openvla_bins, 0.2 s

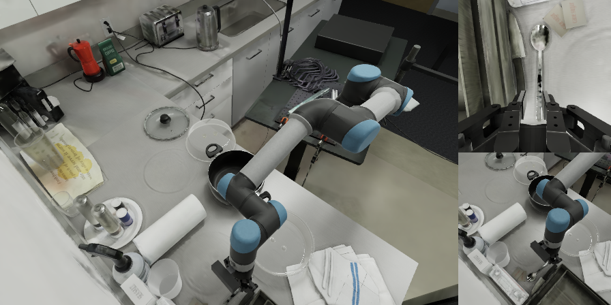R 32 429 866, -3 77 64, -67 -49 56, 22. Camera 1048, 0 -61 -79

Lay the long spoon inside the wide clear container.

128 132 133 128 128 128 66
